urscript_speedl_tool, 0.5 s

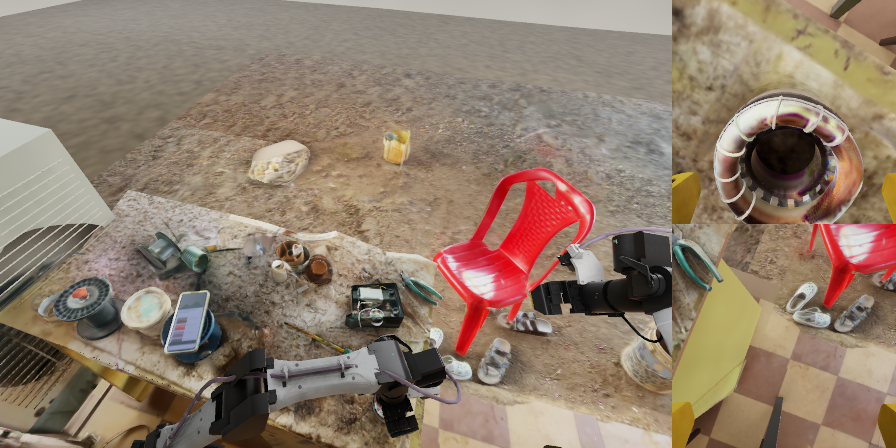R 495 576 348, -5 88 48, 100 2 7, 94. L 146 788 207, 18 98 4, 23 0 -97, 93. Camera 851, 1 71 70, 100 -2 0

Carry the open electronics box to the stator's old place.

speedl(in_tool([0.022, -0.063, 0.087, 0.35, 0.11, -0.39]), a=5) # right
rq_move(19) # right
speedl(in_tool([0.001, -0.076, -0.059, 0.09, 0.07, -0.35]), a=5) # left
rq_move(18) # left
